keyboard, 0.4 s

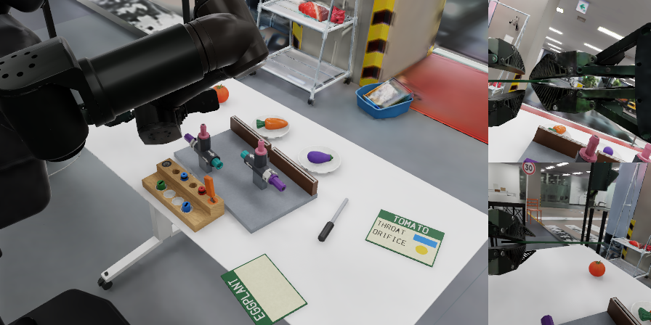R -200 673 1092, -11 35 93, 18 93 -33, 3. L -203 687 1126, 84 3 55, 18 92 -33, 25. Camera 890, 0 64 77, 100 -1 0

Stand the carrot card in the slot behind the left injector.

R> x3 L> a17 s12
